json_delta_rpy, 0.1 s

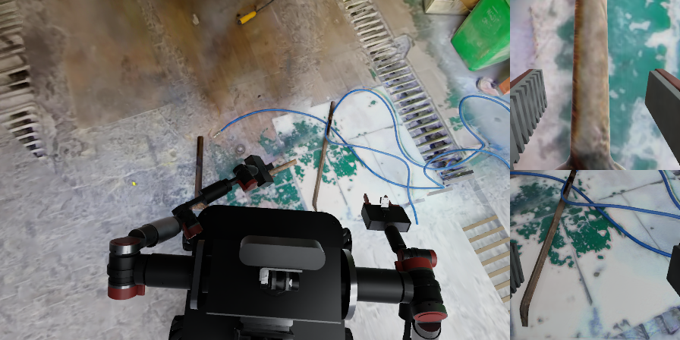R 308 -397 328, 77 1 -64, 0 -100 -2, 70. L 466 0 67, 26 -44 -86, -86 -52 0, 50. Camera 11 49 1519, 30 1 -95, 6 -100 1

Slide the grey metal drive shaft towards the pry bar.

{"left": {"position": {"x": -0.2, "y": 0.3, "z": 6.3}, "grip": 0.71}}
